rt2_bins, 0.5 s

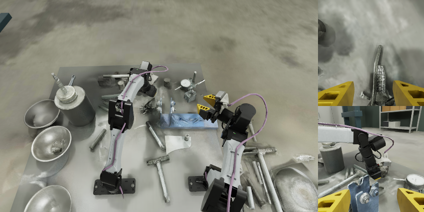R 272 -187 325, 66 75 -1, 75 -66 -1, 50. L 517 60 98, 28 -16 -95, -51 -86 0, 41. Camera -178 14 958, 57 -1 -82, -3 -100 -1

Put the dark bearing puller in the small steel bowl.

0 128 128 128 128 128 128 119 128 128 128 127 129 128 147
